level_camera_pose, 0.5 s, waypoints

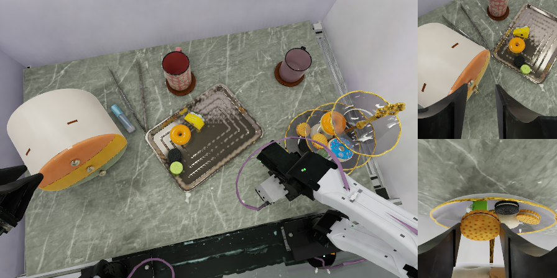R 277 686 93, 28 95 14, -57 5 82, 46. L -306 386 42, 32 42 85, 93 0 -36, 34. Camera 761, 0 97 26, 100 0 0
R569672273528595514443505582046 L424596261532542585593500464034

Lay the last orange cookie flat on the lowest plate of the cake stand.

R572676277530594516440505580038 L424596261532542585593500464035
